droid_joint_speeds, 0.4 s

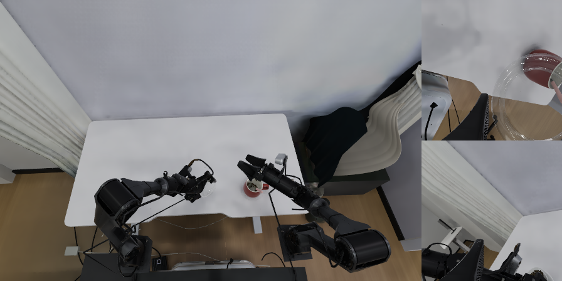R joints 7 67 -12 -50 -63 75, 240 -121 408, 61 79 3, 56 -42 -71, 99. L joints -44 100 -39 -83 9 3, 226 25 194, 22 -50 -84, 49 -68 54, 90. Camera -108 31 1160, 50 -3 -86, -6 -100 1

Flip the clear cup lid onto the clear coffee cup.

[0.00, 0.00, 0.00, 0.01, 0.00, 0.00, 0.00, -0.21, 0.01, 0.22, 0.05, -0.54, 0.31, 0.22]
